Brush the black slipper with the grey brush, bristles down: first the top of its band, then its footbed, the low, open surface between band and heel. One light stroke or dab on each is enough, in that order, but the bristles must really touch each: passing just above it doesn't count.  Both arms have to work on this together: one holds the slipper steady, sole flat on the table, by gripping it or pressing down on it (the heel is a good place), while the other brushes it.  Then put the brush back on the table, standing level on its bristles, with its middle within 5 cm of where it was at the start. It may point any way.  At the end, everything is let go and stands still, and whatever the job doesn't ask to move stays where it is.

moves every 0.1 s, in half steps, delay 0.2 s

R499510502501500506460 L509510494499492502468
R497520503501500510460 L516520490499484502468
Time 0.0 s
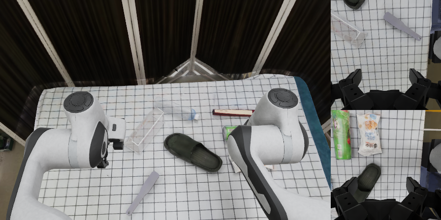C562 R566720327500600496505496400085e572632212 L446717326500600498499498400085e447632208

R491544506502500524460 L535544476498464507472
R485568506503500534460 L553566464494448510481
R480598509504500548460 L569588453495434514490
R476618510504498557460 L573600448496424516500
R474626513503498561460 L575604446496418516500
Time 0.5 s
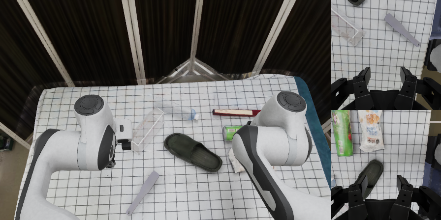C562 R566724328490599499504499400048e574631214 L451722323497600496515496401054e448633208

R474630513503498561467 L572606444494416516500
R475624515504498555476 L567606448494418516500
R477620516502498549486 L564608453494422516500
R479612516502498539495 L555608457495432514500
R481606515502498532500 L548606461495440512500
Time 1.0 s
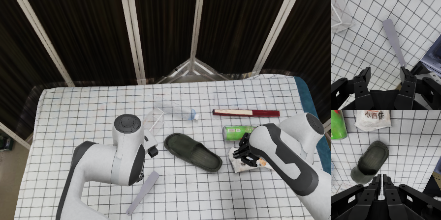C562 R561744330452588504503505400003e581627227 L466739313490599489560497420053e454632209

R483596515501498520500 L531600467496454507500
R486588516499498513500 L520596474497466505500
R487580516 L507590480498478500500
R487574516 L499586482498486500500
R491562513 L498572484498490499500
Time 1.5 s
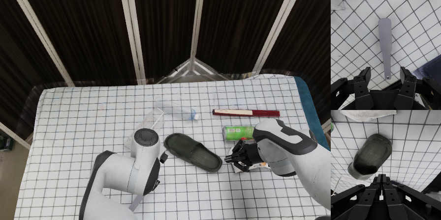C562 R556759331435576506500508400001e582625248 L473756307488598484581501441053e458629218

R495550512 L498560486498492499500
R500536508 L501540489498494500500
R502524508 L502526493
R502516508 L502518493
R501514506 L501512496
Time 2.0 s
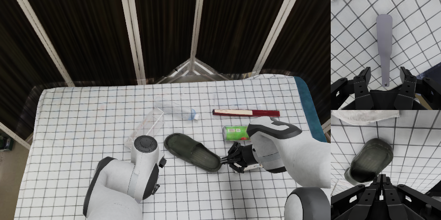C562 R554767332435576504501507400001e577625261 L472765305488598483583500444053e458627227

R501512506 L501512496
R501512504 L501512496
R501512504 L501510496
R500510502 L501508496
R500506502 L500504498
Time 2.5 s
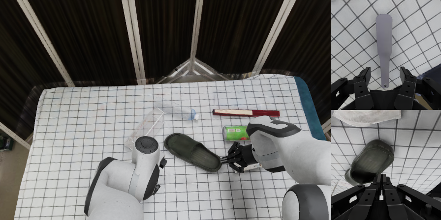C562 R554768333435576505501507400001e577626262 L472766305488598483583500445053e459627228

L500502498
hold
hold
hold
hold
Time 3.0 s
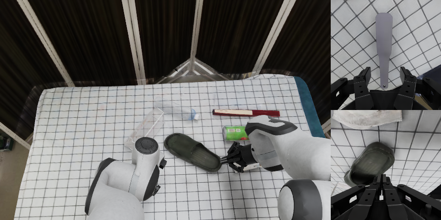C562 R554769333436577504502507400001e575626264 L472767304488598482584500446053e459626229

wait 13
R499500496
R501500496
R495514497 L500508498
R489526499 L497518497
R482548501 L494534493
R478570502 L492548492
R476586502497494497499 L491560490
R478592504497494495499 L491568490
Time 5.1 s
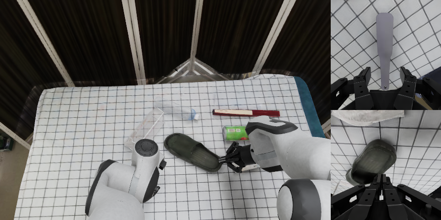C562 R552770333434575507500509400001e574626266 L471769304488598484583502445053e459626230

R488586509496494493499 L493570489493498498500
R495576512496494493499 L493572489494498500500
R501566512497494495499 L498564490494498500500
R503560514497496497499 L502558491494498500500
R503554512 L506546492495496497500
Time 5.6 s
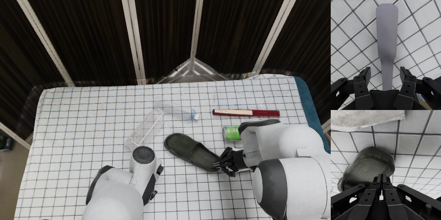C562 R549781332435576506500508400001e567630278 L469779302488598485583502444053e459625242

R503552512 L507538494495496497500
R502542510 L507528496
R504534509 L508520498
R504526509 L508514500
R504524509 L508510500
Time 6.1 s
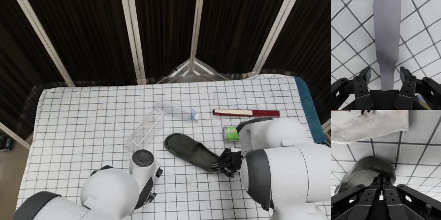C562 R549786333435576506501508400001e563633284 L468785301488598484583501444053e457625253

R504524509 L507508502
R504524509 L507508502
R504524507 L507508502
R505522505 L507506502
R505522503 L507504504
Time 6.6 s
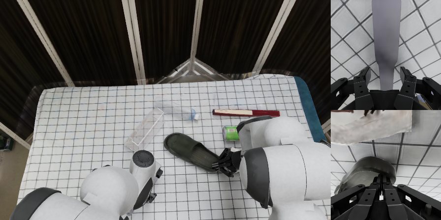C562 R548787333434575505501508400001e563634285 L468786301488598483583501445053e457625255

R505522503 L505500503
R505522503
R507522502
R506522500
R506522500
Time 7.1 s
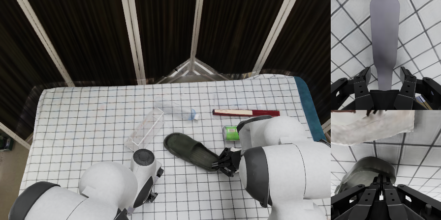C562 R548787334434575505501508400001e563634286 L469786301489598482584499445053e456626258

R506522500
R506522500
R506522500
R506522500
R506522500
R506522500
R506522500
R506522500
R506522500
R506522500
R506522500 L497500497
R506522500 L497500497
R506522500 L497500497
R506522500
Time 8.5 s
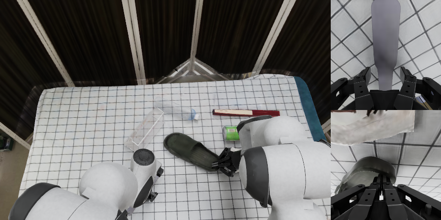C562 R548787334434575505501508400001e563634286 L469786302489598482584500446053e456626258

R506522500
R506522500
R506522500
R506522500
R506522500 L500500500500500500460
R506522500 L500500500500500500460
R506522500 L500500500500500500460
R506522500 L500500500500500500460
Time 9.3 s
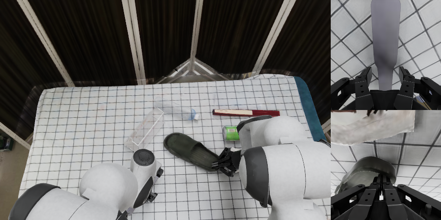C562 R548787334434575505501508400001e563634286 L469786301489598482584500446045e456626257

R506522500 L500500500500500500469
R506522500 L500502500500500500474
R506522500 L500502500500500500474
R506522500 L500502500500500500474
R506522500
R506522500
R506522500
R506522500
R506522500 L500486502
R506522500 L500472502
R506522500 L500438502
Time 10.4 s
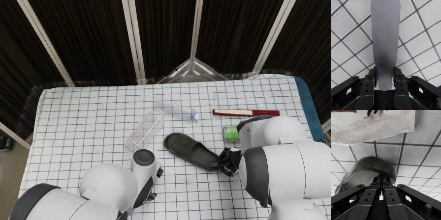C562 R548787334434575505501508400001e563634286 L469786301489598482584500446026e457626256

R506522500 L500408506
R506522500 L509384520
R506522500 L519370534508500500490
R506522500 L553394563508494500490
R506522500 L582424584506490499490
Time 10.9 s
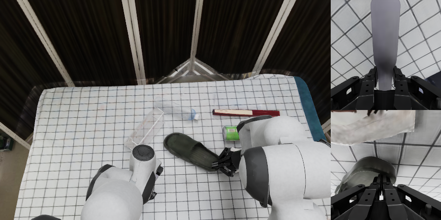C562 R548787334434575505501508400001e563634286 L469776300488597479584499446026e459625242

R506522500 L606458601501484496490
R506522500 L621484607497478497490
R506522500 L626500614493476498490
R506522500 L631508617491474496490
R506522500 L634512618488474495490
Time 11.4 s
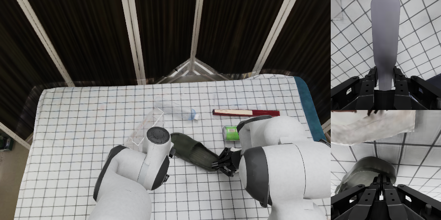C562 R548787334434575505501508400001e563634286 L483763315488598486587504451026e460626237

R506522500 L634512620488474493490
R506522500 L624518613490476492490
R506522500 L611524604490476494490
R506522500 L581542572491482496490
R506522500 L553558546491486498490
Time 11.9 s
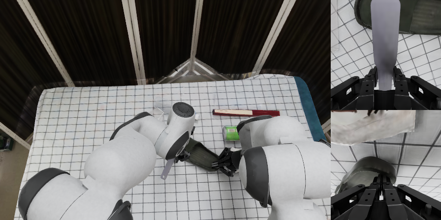C562 R548787334434575505501508400001e563634286 L503762335491598485592503461026e456628265

R506522500 L527560526494490500490
R506522500 L515554517496492499490
R506522500 L508538506498494499490
R506522500 L503526497
R506522500 L501516487
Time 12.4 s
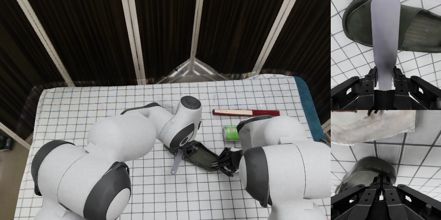C562 R548787334434575505501508400001e563634286 L510770339492598479594500465026e454633282

R506522500 L496514476504496499490
R506522500 L492512469504496499490
R506522500 L490512461
R506522500 L491510465
R506522500 L493510471
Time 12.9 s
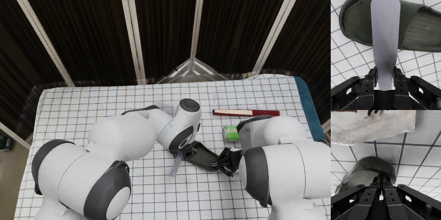C562 R548787334434575505501508400001e563634286 L510771338493598480594500465026e454634282

R506522500 L496510478
R506522500 L500510484
R506522500 L501510487
R506522500 L501510489
R506522500 L501508489
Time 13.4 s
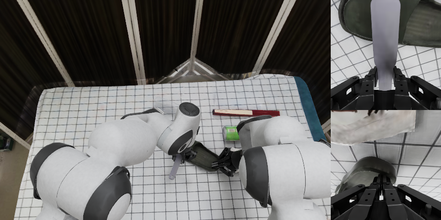C562 R548787334434575505501508400001e563634286 L509772335492598481594501465026e454632279

R506522500 L500508492
R506522500 L500506494
R506522500 L500506494
R506522500 L499506494
R506522500 L499506494
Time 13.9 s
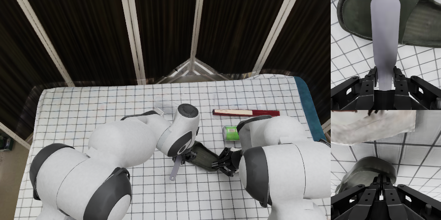C562 R548787334434575505501508400001e563634286 L509772334494598481594500467026e454632279

R506522500 L501492498498496500490
R506522500 L504478501498494500490
R506522499 L521464495493494504490
R506522499499498494499 L538450488489496505490
R506522499499498494499 L560448476484498508490
R506522499497498495499 L580450473482498509490
R506522499497498495499 L591456470480498509490
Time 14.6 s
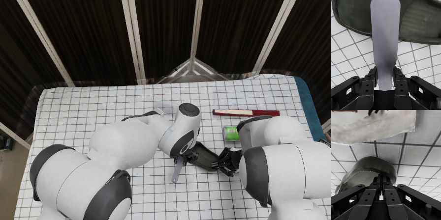C562 R548787334434575505501508400001e563634286 L511770331494597477595499469026e455632278

R506522499497498495499 L598466471477498508490
R506522499497498495499 L583498485473498507490
R506522499497498495499 L568528499469498508490
R506522499497498495499 L547548513471496507490
R506522499497498495499 L532560527473496507490
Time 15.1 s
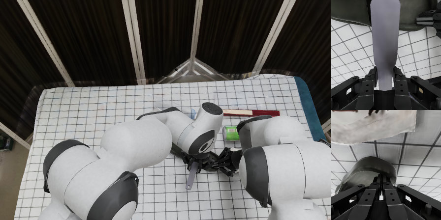C562 R548787334434575505501509400001e563634286 L525765322488593466595501469026e459634281

R506522499497498495499 L519556532481498507490
R506522499497498495499 L513544534489500505490
R506522499497498495499 L507528527495500505490
R506522499497498495499 L503516520500500506490
R506522499497498495499 L499508511501502506490
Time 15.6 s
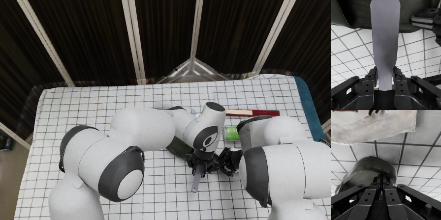C562 R548787334434575505501509400001e563634286 L529774320488588453596497471026e460643294

R508522498497498495499 L495506503503502505490
R508522498497498495499 L494510501503502505490
R508522498497498495499 L492512500503502505490
R508522498497498495499 L493510504503502505490
R508522498497498495499 L491510506503502505490
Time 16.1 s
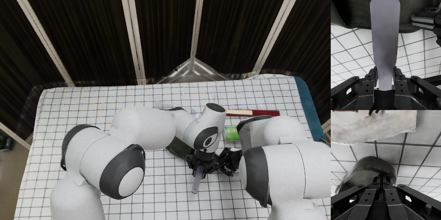C562 R548787334434575505501509400001e563634286 L529775319488587452596497471026e461644296

R508522498497498495499 L492508510
R508522498497498495499 L493508512
R508522498497498495499 L493508512
R508522498497498495499 L493508512
R508522498497498495499 L493508512
R508522498497498495499 L493506514
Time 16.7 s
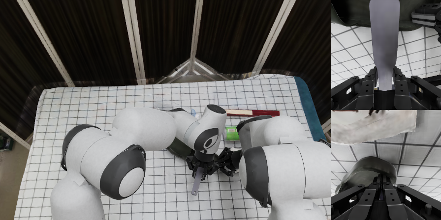C562 R548787334434575505501509400001e563634286 L529776318487587452595498470026e461644296

R508522498497498495499 L495506514
R508522498497498495499 L497504511
R508522498497498495499 L501502510
R508522498497498495499 L504500507
R508522498497498495499 L505500505
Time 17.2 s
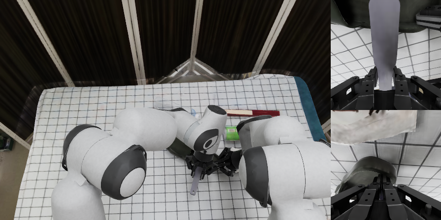C562 R548787334434575505501509400001e563634286 L528777319485587454595500469026e461644296

R508522498497498495499 L507500502
R508522498497498495499 L506500500
R508522498497498495499 L508500500
R508522498497498495499 L506500500
R508522498497498495499 L506500500
R508522498497498495499 L506500499
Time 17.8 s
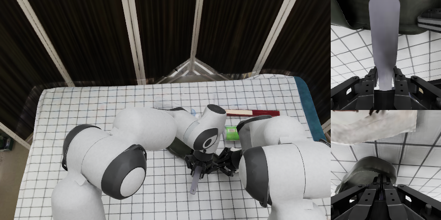C562 R548787334434575505501509400001e563634286 L527777320485588454595501470026e461644296

R508522498497498495499 L503500497
R508522498497498495499 L501498498
R508522498497498495499 L501498496
R508522498497498495499
R508522498497498495499
R508522498497498495499
R508522498497498495499 L499486496
R508522498497498495499 L499472494502500500490
R508522498497498495499 L498442490
R508522498497498495499 L495412487503500497490
R508522498497498495499 L477388481507502496490
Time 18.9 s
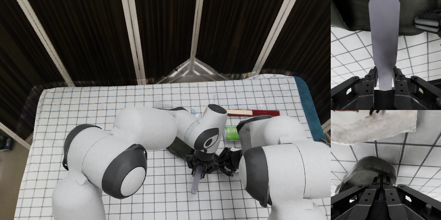C562 R548787334434575505501509400001e563634286 L529776320485588454595500470026e461644295

R508522498497498495499 L453376479512504497490
R508508498497498495499 L405406467514510497490
R508496498497498495499 L362444455515514496490
R508474498497498495499 L333478446516518498490
R508452498497498495499 L323498444518518497490
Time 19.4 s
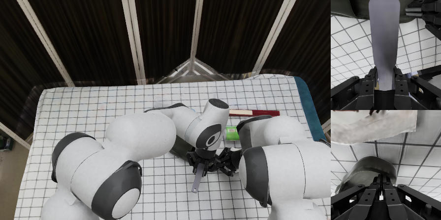C562 R548787334434575505501509400001e563634286 L527762318487589457595498468026e460636283

R515422496 L321506447519518495490
R522398496 L324508450521518495490
R530382490 L323508455523518494490
R537374484 L324506457525518494490
R536384478502506500499 L330508459523518494490
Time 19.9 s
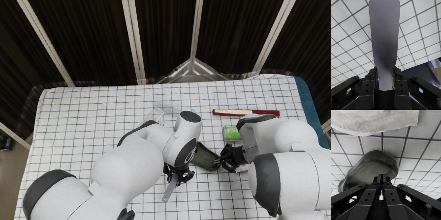C562 R550779336436576502505507400001e567631279 L500763309485591462590496456026e458626259

R531396477502506500499 L337512459524518496490
R521420476500506500499 L372530467522514496490
R512440476 L404550473519510495490
R504464476 L440564482514506497490
R500480477 L462570489510502498490
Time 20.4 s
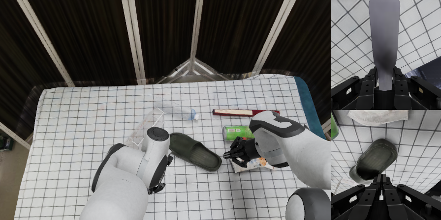C562 R557762336436577504503508400001e578625259 L475767303483594471584498446026e459625240

R498490478 L474574494
R501494479 L481576497
R501494479 L486568495
R500492485 L490558494
R499492490 L493544496
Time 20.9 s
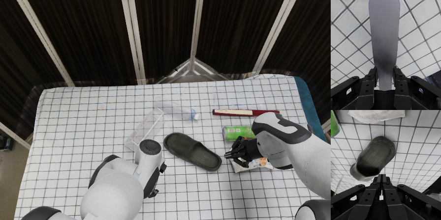C562 R557759335436577504503507400001e580625254 L470778302483596476582500443026e458625248

R499494496 L493532498
L494518501
L495510503
R503504503 L493504504
R503506503 L492502502
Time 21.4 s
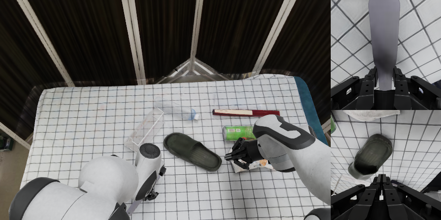C562 R557758333435576504502507400001e582625250 L470785301484595475583499444026e455626261

R503506503 L492500502
R502504501 L492500502
R500504502 L492500500
R500504500 L491500498
R500504500 L491500496
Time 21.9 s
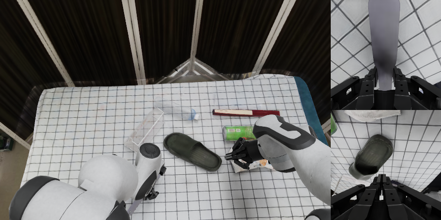C562 R557758333436576504502507400001e582625250 L470786302485596475583499445026e455626261

R500504500 L493500496
R500504500 L495500497
R500504500 L495498497
L495498497
L495498497
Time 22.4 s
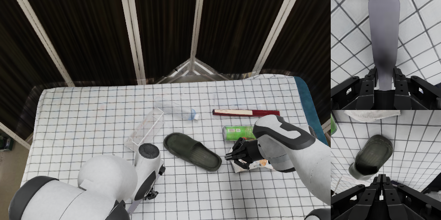C562 R557758333436576504502507400001e582625250 L469786302485596476584500445026e455626261

L495498497
L495498497
L495498497
hold
hold
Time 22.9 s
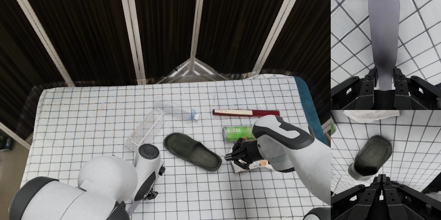C562 R557759333436577504502507400001e582625251 L469786301484596476584500445026e455626261

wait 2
L503500503
L503500503
L503500503
L503500503
L503500503
L503500503
L503500503
R500500500500500500540 L503498503500500498527
R500500500500500500540 L503498503500500498527
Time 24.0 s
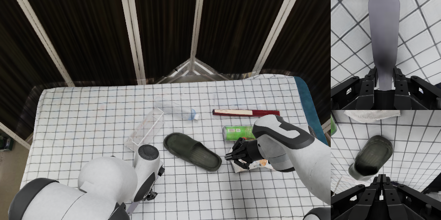C562 R557758333436577504502507400001e582625251 L469786301484596476584500445026e455626260

R500500500500500500540 L503498503500500498527
R500500500500500500540 L502498501500500498519
R500500500500500500540 L503484503498500499511
R500500500500500500540 L505472505
R500500500500500500540 L504446507
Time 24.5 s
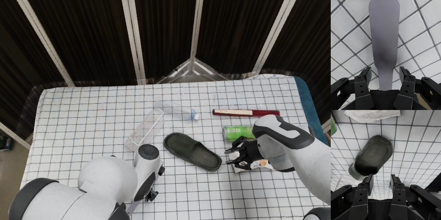C562 R557758333436577504502507400036e582625251 L469786301485596477584500445052e455626259

R500500500500500500535 L502426510
R500500500500500500527 L501400510
R500500500500500500518 L499382513
R500500500500500500509 L498384509
L498392507
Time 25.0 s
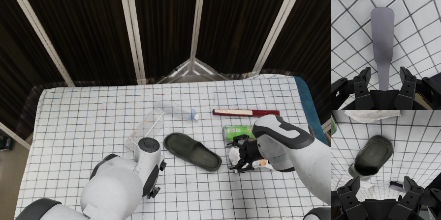C562 R557758333436577504502507400081e582625251 L471776303486596475584498446053e458625248

L496418499
L495442495
L496466491
L496484491
L498494490
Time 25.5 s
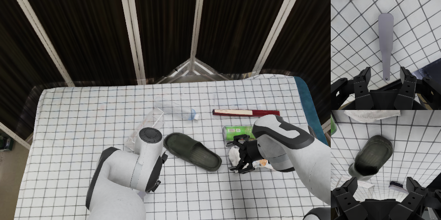C562 R557758333436577504502507400085e582625251 L472760306484596478584501445053e460627228

L499496490
L499498490
L499498490
L498498492
L499498496
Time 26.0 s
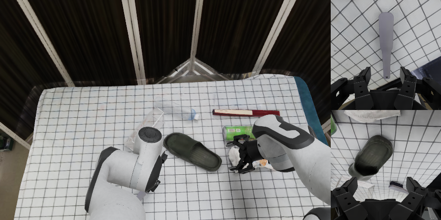C562 R557758333436577504502507400085e582625251 L471759306484596477584501445053e460627226

hold
hold
hold
hold
hold
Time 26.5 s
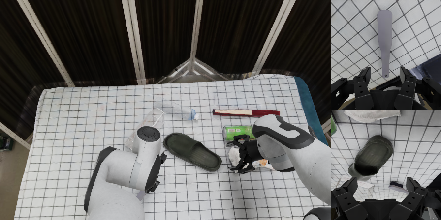C562 R557758333436577504502507400085e582625251 L471759305485596475584499445053e460627226

hold
hold
hold
hold
hold
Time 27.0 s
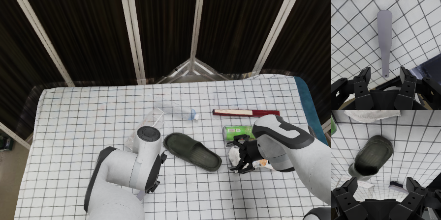C562 R557758333436577504502507400085e582625251 L471759305485596475584499445053e460627226

hold
hold
hold
hold
hold
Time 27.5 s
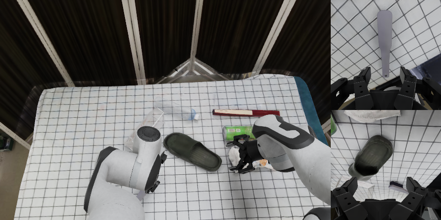C562 R557758333436577504502507400085e582625251 L471759305485596475584499445053e460627226

done
